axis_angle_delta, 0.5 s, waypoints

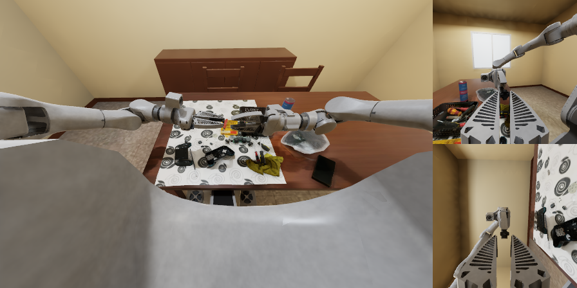R 143 -43 234, -1 100 -1, 2 -1 -100, 35. L 147 13 234, -17 -98 -4, -99 17 -1, 23. Base. Head 0 51. Camera -237 25 560, 64 1 -77, 0 -100 -1

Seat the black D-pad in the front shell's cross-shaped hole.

right position: -0.3 0.1 -0.2; rotation: 0.51 0.64 -0.57 1.1; gripper: 3.6
left position: -0.4 -0.2 -0.3; rotation: -0.70 0.70 -0.18 1.2; gripper: 1.8
base: 0.0 0.0 0.0
head: 0.0 -0.1
